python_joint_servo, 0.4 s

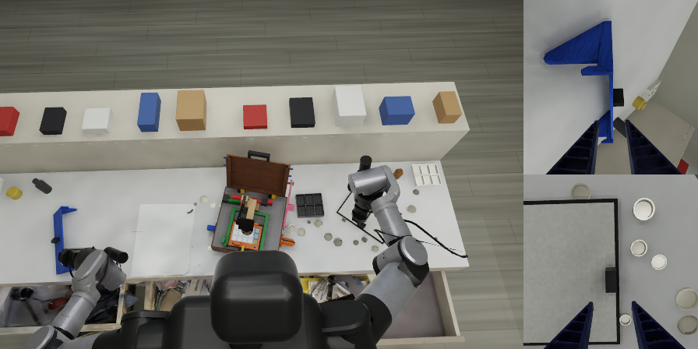R joints -50 -53 36 -61 -58 90 51, 395 -421 71, -16 -19 -97, -77 64 -1, 40. L joints 4 63 -18 -98 -3 67 -133, 312 629 83, 31 73 -60, -18 67 72, 29. Camera -1 -26 1341, 42 -2 -91, -4 -100 1
right.servo_j([-0.873, -0.932, 0.629, -1.073, -1.016, 1.571, 0.889])
right.gripper.move(0.040)
left.servo_j([0.078, 1.095, -0.319, -1.705, -0.052, 1.171, -2.325])
left.gripper.move(0.029)

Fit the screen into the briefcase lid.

right.servo_j([-0.866, -0.918, 0.636, -1.035, -1.009, 1.541, 0.868])
